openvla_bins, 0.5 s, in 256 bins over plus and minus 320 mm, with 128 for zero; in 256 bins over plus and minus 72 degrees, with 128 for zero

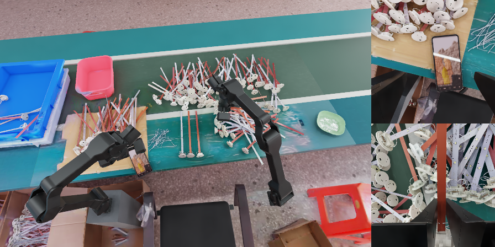R 202 -89 1029, 16 20 97, -10 98 -18, 7. L -266 137 869, -9 24 97, 92 -34 17, 85. Camera 976, -1 -50 -87

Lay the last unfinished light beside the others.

119 148 115 124 115 56 0 128 128 128 128 128 128 255
